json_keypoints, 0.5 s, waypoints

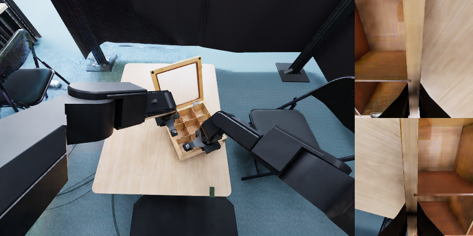R 459 -84 62, -1 2 -100, 92 39 -1, 12. L 579 88 62, 9 3 -100, -39 92 0, 12. Base. Camera 219 27 735, 50 1 -87, 1 -100 -1
{"right": {"points": [461.2, -86.4, 181.8, 444.7, -90.6, 61.9, 474.2, -78.0, 61.7]}, "left": {"points": [568.5, 84.3, 181.9, 572.7, 102.9, 62.3, 585.2, 73.9, 62.4]}, "base": [0.0, 0.0, 0.000]}

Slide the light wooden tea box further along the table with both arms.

{"right": {"points": [426.3, -65.1, 181.9, 411.0, -64.6, 62.0, 439.8, -59.1, 61.9]}, "left": {"points": [571.2, 79.5, 184.2, 579.6, 95.1, 64.7, 584.4, 67.6, 64.7]}, "base": [-0.1, -0.4, 0.001]}
